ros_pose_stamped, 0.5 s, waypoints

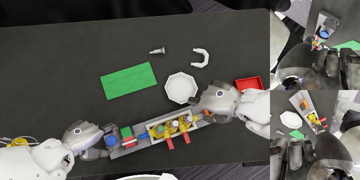R 359 -210 163, -3 7 -100, -84 -55 -2, 41, tips -52 -72 201, -49 -122 199, -28 -76 99, -8 -78 92, 10 -84 81. L 294 77 122, -15 -48 -86, 96 -29 0, 42, tips -47 74 201, -45 125 201, -19 77 101, 2 79 94, 19 86 84. Camera 241 7 956, 25 -2 -97, -10 -100 0
right_pose: {position: {x: 0.3591, y: -0.2104, z: 0.1633}, orientation: {x: -0.879, y: 0.474, z: 0.030, w: 0.025}}
right_gripper: {position: 0.0415}
right_thumb: {thumb_x: -0.0524, thumb_y: -0.0720, thumb_z: 0.2010}
right_index: {index_x: -0.0488, index_y: -0.1220, index_z: 0.1987}
right_middle: {middle_x: -0.0278, middle_y: -0.0762, middle_z: 0.0992}
right_ring: {ring_x: -0.0078, ring_y: -0.0780, ring_z: 0.0924}
right_little: {little_x: 0.0102, little_y: -0.0841, little_z: 0.0813}
left_pose: {position: {x: 0.2941, y: 0.0767, z: 0.1221}, orientation: {x: 0.776, y: 0.575, z: -0.209, w: 0.155}}
left_gripper: {position: 0.0421}
left_thumb: {thumb_x: -0.0472, thumb_y: 0.0739, thumb_z: 0.2007}
left_index: {index_x: -0.0446, index_y: 0.1250, index_z: 0.2009}
left_middle: {middle_x: -0.0186, middle_y: 0.0775, middle_z: 0.1011}
left_ring: {ring_x: 0.0015, ring_y: 0.0794, ring_z: 0.0944}
left_little: {little_x: 0.0195, little_y: 0.0858, little_z: 0.0837}

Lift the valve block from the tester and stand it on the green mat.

right_pose: {position: {x: 0.3311, y: -0.1336, z: 0.1524}, orientation: {x: -0.962, y: 0.272, z: -0.001, w: 0.000}}
right_gripper: {position: 0.0441}
right_thumb: {thumb_x: -0.0522, thumb_y: -0.0725, thumb_z: 0.2009}
right_index: {index_x: -0.0486, index_y: -0.1214, index_z: 0.1986}
left_pose: {position: {x: 0.2939, y: 0.0767, z: 0.1219}, orientation: {x: 0.776, y: 0.575, z: -0.209, w: 0.155}}
left_gripper: {position: 0.0442}
left_thumb: {thumb_x: -0.0472, thumb_y: 0.0741, thumb_z: 0.2007}
left_index: {index_x: -0.0445, index_y: 0.1246, index_z: 0.2008}
